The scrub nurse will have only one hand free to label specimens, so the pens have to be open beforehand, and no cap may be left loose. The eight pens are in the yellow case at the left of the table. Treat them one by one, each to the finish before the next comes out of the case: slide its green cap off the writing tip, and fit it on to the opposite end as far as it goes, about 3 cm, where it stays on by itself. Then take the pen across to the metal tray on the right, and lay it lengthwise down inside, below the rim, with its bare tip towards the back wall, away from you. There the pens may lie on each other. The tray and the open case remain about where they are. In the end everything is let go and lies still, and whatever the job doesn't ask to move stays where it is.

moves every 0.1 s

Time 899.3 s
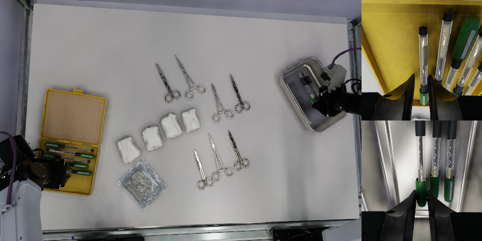C581 R641708286480591536586499550014 L438714232490599494515508599017

R500510494 L501504500
R501503498 L501504500
R501498501 L501504500
R501497501 L501504500
R501498501 L501504500
R501498501 L501504500
R500498501 L501504500
R500498501 L501504500
R500498501 L501504500
R500498501 L501504500
R500498501 L501504500
R500498501 L501504500
R500498501 L501504500
R500498501 L501504500
R500498501 L501504500
R500498501 L501504500
R500498501 L501504500
R500498501 L501504500
R500498501501500500514 L501504500499500500482
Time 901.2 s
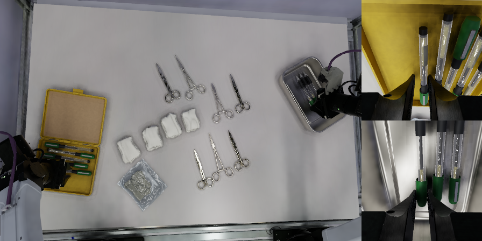C581 R641711285480592534587501550014 L438714232490599494515507599014

R500498501501500500508 L501504500499500500482
R500498501501500500506 L500504498498500500489
L501504497498500500493
L501504497498501500493
L501504497498500500493
L501504497
R496478499 L504481499
R493457498 L508459501498501500493
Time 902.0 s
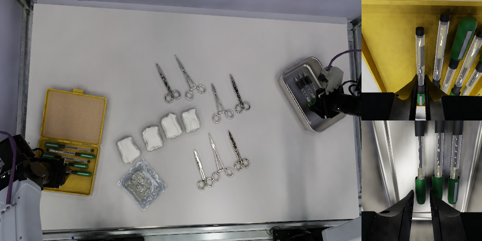C581 R641710285480592534587501550021 L438714233491599494515507599007

R482440494498500503500 L519441509503507497493
R472429493496500506500 L529429516509511495493
R457435485492500511515 L546432521515516492493
R443449476486499516515 L557441522516519489493
R438468468483498518511 L559458520515518488493
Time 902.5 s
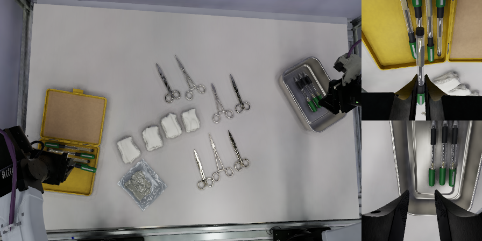C581 R633686286473590535586506551035 L448694241495600507528495596007

R440477467482499518500 L555467520515517489493
R446483469483499516500 L547473520515514491493
R448484472484499515500 L545474522516513492493
R447484475486498515500 L545476526518512493493
R447487476486498514500 L544478528519511493493
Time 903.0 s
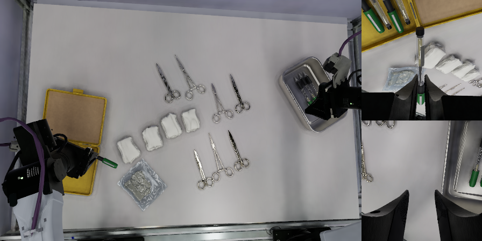C581 R616679278459589521582526551036 L465688248507598520544479588007

R446490476486498514500 L545480529521509492493
R446491477486497514500 L545482529521508492493
R448492478486497514500 L545484527521507491493
R447493479486497514500 L547484529522506491493
R447495479486497514500 L548484531523506490493
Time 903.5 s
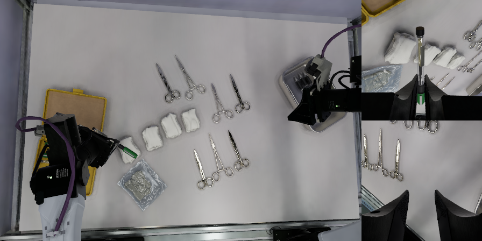C581 R599674272447584511575541552036 L479686256516592536551461577007

R447497479486497514500 L548482531523505490493
R448499479486496513500 L549480532523504490493
R449501479485496513500 L549479532524503489493
R449503479485495513500 L551478532524503488493
R461505483486497510500 L538478526520502490493
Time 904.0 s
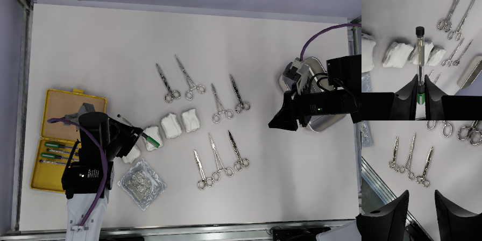C581 R582671266436577500565554553036 L496686265525583551551444565007

R461506483487496510500 L539476526520501489493
R460506484487496510500 L541477525520500489493
R454507482487495511500 L549480524520500488493
R461508484488496509500 L540483520516500490493
R460510485488496509500 L539482521516498489493
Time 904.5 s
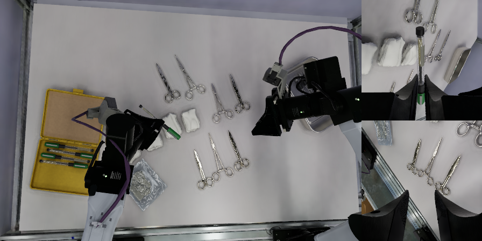C581 R570670261430570491557564552036 L510683271534571562547430554007

R460512485488496509500 L539483520516497488493
R457515485488496509500 L544485517516497488493
R462516485488496508500 L540485514514499489493
R466517486489497507500 L533483511513497490493
R472516489491498505500 L527481508513497490493
